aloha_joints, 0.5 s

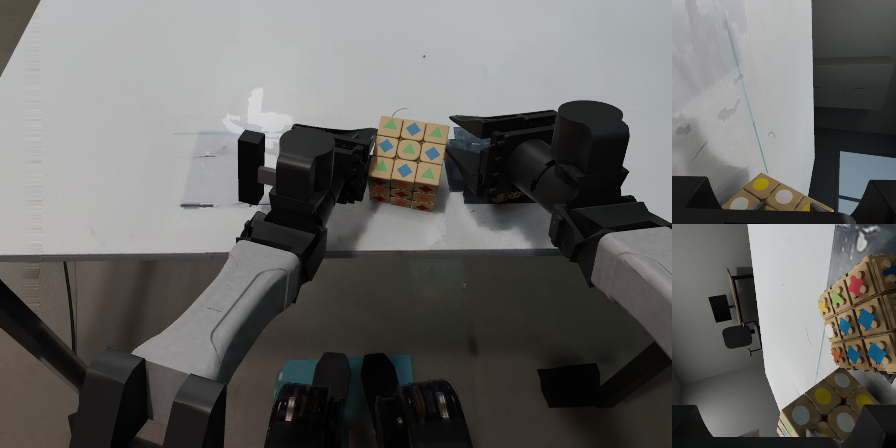R joints 6 122 98 3 -11 93, 613 -107 120, 89 29 -34, -36 1 -93, 41. L joints -19 135 108 11 -4 -88, 640 -4 76, 93 -25 -27, 25 -11 96, 39. Camera 110 48 629, 59 0 -81, -2 -100 -1
[-0.332, 2.354, 1.884, 0.192, -0.065, -1.543, 0.53, 0.111, 2.122, 1.713, 0.055, -0.197, 1.625, 0.55]

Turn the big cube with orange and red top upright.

[-0.325, 2.321, 1.770, 0.344, -0.017, -1.529, 0.54, 0.138, 2.127, 1.608, 0.315, -0.168, 1.657, 0.56]
